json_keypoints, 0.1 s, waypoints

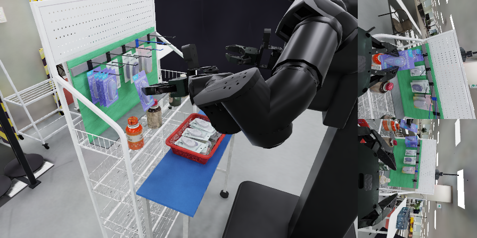R 340 -233 278, 99 15 7, 14 -99 9, 89. L 483 216 248, 97 0 -26, -6 -98 -20, 32. Camera 50 872 618, 36 -76 -54, -91 -42 0
{"right": {"points": [221.9, -250.6, 269.8, 332.6, -179.0, 273.0, 348.1, -286.9, 282.4]}, "left": {"points": [367.6, 216.7, 279.3, 481.9, 190.6, 242.6, 484.9, 241.9, 253.0]}}

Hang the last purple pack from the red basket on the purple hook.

{"left": {"points": [388.8, 225.6, 276.2, 505.0, 207.5, 245.5, 506.5, 245.3, 253.2]}}
